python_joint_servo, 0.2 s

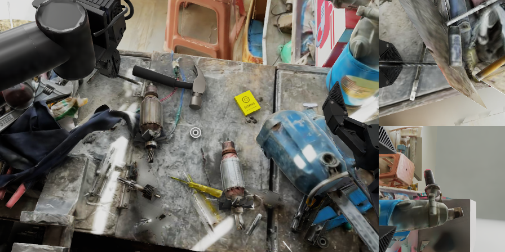R joints 2 -7 -11 -158 -16 75 5, 482 -232 233, 96 13 -25, 13 -99 -1, 103. L joints -81 44 -89 -87 169 -32 82, 534 275 30, 1 8 -100, 98 -22 -1, 7. Camera 155 12 725, 36 7 -93, 18 -98 0
right.servo_j([0.037, -0.125, -0.199, -2.766, -0.286, 1.302, 0.079])
right.gripper.move(0.103)
left.servo_j([-1.416, 0.774, -1.562, -1.515, 2.954, -0.551, 1.433])
left.gripper.move(0.007)

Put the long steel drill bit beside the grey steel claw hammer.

left.servo_j([-1.408, 0.763, -1.565, -1.504, 2.943, -0.564, 1.427])
left.gripper.move(0.000)
